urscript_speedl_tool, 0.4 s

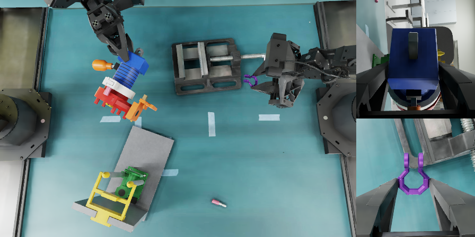R 194 601 241, -53 83 17, 17 -9 98, 32. L -126 515 260, 52 7 -85, -7 -99 -12, 46. Camera 673, -2 97 23, 100 2 0

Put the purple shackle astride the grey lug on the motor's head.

speedl(in_tool([0.107, 0.029, 0.034, -0.16, 0.37, -0.61]), a=5) # right
rq_move(188) # right
speedl(in_tool([0.000, 0.000, 0.000, 0.00, 0.00, 0.00]), a=5) # left
rq_move(147) # left
